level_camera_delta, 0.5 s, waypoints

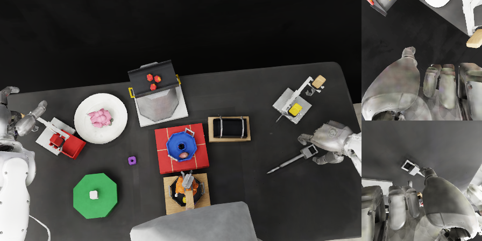R 409 1023 248, -3 100 -4, 44 -2 -90, 44, tips -46 -68 200, -43 -121 199, -19 -77 100, 0 -79 94, 19 -84 81. L -405 840 338, 35 62 70, -90 2 43, 74, tips -54 58 200, -53 144 200, -17 76 101, 2 78 95, 21 81 85. Camera 1073, 0 95 32, 100 0 0

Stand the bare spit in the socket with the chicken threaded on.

R499531500502500500502t500499500i500500500 L500500500500500500502t500501500i500499500r500500500
